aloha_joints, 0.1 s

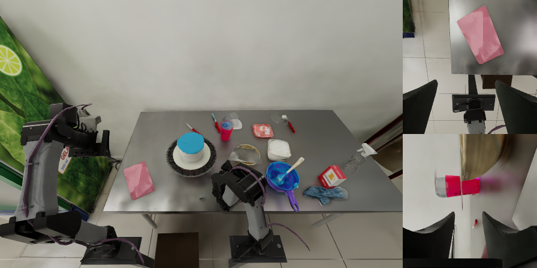R joints 36 118 25 75 68 103, 373 -222 71, 83 -55 -11, -13 1 -99, 43. L joints 10 85 110 -87 5 9, 277 350 318, 48 0 -88, -1 -100 0, 87. Camera -115 -69 869, 67 0 -74, -1 -100 0
[0.177, 1.485, 1.925, -1.513, 0.084, 0.157, 1.00, 0.620, 2.052, 0.437, 1.308, 1.191, 1.793, 0.50]

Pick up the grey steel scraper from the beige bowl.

[0.177, 1.485, 1.925, -1.513, 0.084, 0.157, 1.00, 0.591, 2.076, 0.471, 1.353, 1.171, 1.781, 0.49]
